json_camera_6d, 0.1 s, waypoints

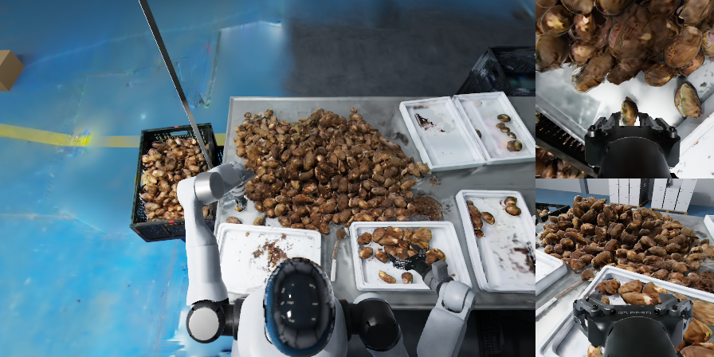R 531 282 1277, -29 -36 89, 93 -34 17, 102. L -130 134 1509, 1 51 86, 61 68 -40, 35. Camera 1402, -2 -50 -86
{"right": {"position": [0.531, 0.282, 1.277], "rotation": [-0.240, -0.872, -0.427, 0.927, -0.337, 0.166], "gripper": 0.102}, "left": {"position": [-0.130, 0.134, 1.509], "rotation": [0.790, -0.531, 0.305, 0.613, 0.679, -0.405], "gripper": 0.035}}

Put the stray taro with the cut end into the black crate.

{"right": {"position": [0.531, 0.282, 1.277], "rotation": [-0.240, -0.872, -0.427, 0.927, -0.337, 0.166], "gripper": 0.102}, "left": {"position": [-0.158, 0.109, 1.468], "rotation": [0.830, -0.465, 0.307, 0.557, 0.723, -0.408], "gripper": 0.000}}
